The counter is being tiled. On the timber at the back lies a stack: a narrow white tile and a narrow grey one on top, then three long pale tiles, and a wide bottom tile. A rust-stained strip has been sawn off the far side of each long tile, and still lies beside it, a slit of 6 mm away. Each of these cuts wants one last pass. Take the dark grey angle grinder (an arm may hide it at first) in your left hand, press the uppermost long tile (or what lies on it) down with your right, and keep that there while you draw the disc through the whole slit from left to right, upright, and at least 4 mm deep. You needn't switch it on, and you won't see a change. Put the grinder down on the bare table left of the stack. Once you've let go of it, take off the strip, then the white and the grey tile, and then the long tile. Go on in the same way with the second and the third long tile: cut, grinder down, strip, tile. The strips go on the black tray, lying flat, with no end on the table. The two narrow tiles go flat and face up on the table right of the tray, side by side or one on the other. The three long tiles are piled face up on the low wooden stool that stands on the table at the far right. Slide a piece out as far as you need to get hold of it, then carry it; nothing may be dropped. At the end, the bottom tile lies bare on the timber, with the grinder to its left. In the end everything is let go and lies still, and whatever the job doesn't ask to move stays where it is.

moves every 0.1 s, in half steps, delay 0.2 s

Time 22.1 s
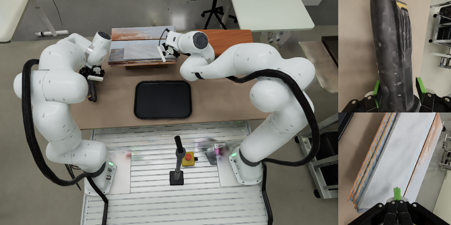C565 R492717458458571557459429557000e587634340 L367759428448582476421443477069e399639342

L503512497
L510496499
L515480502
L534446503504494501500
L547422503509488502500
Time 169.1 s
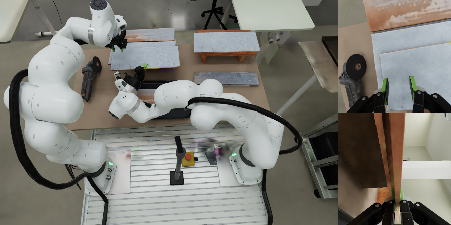C565 R462730438542501591500400501010e535675344 L420719454494597522600507496048e401632323

R567472502 L440488471516502527517
R574474504 L442488471516502527509
R576474503 L438486472513500525516
R575474502 L440484473514500527509
R572474505 L445494474513502523517
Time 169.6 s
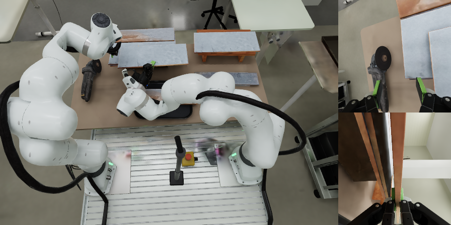C565 R476725438542502591500400502010e543662344 L403717444471590531595532497070e400630309

R573474506 L449502473514502521509
R571474509 L449506475511502518508
R571474515502500499491 L460520478510502512500
R568474520499498498491 L469538480505502505500
R567472525 L472550481
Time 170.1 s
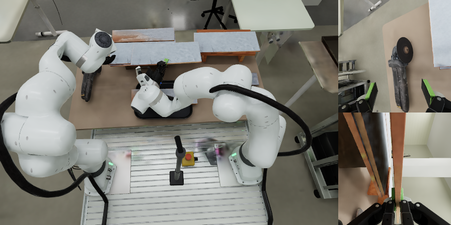C565 R494724441542503591500400503010e554651343 L389718435454580538586550499087e401630298

R567472525500500500491 L472548483
R567474523 L474548482
R565474523500500500491 L476552482
R569474522499500498491 L477550484
R567472523 L478546488
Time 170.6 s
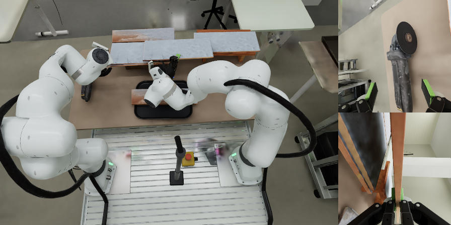C565 R511722448543506590500400507010e565643342 L381733428453579539585552499087e402630297

R567472523500500500491 L478544488
R565474525500498500491 L488526495
R567474525500500500491 L497508505
R567474525499500498491 L503496510
R565474523 L502496508
